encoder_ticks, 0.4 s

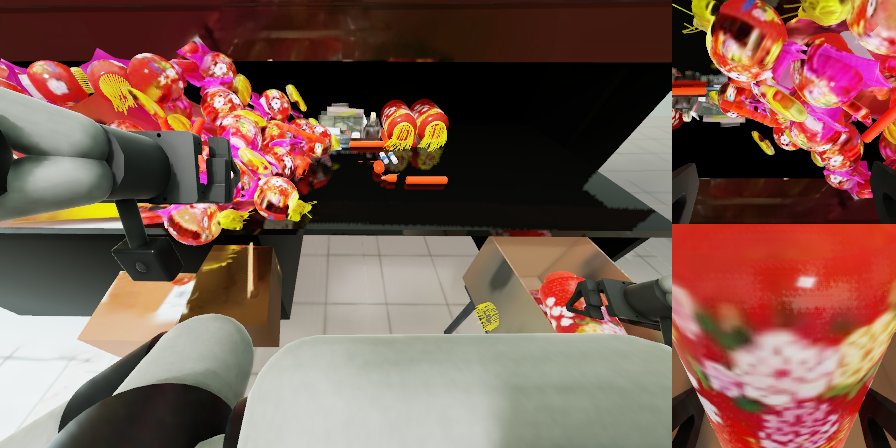R joints -67 104 -93 -109 -87 -31 -4, 260 -455 -93, 25 -5 -97, 22 97 1, 80. L joints 39 72 120 -142 20 -67 -83, 319 238 196, 80 -2 -61, 3 100 0, 89. Torso joints 240. Base. Camera 63 60 360, 71 1 -71, 0 -100 -1
1289,3236,986,812,1063,1692,1998,80,2487,2865,3410,428,2273,1282,1109,89,240,0,0,2048

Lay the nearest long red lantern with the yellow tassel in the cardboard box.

1290,3235,986,813,1060,1692,1998,90,2487,2865,3410,428,2273,1282,1109,89,240,0,0,2048
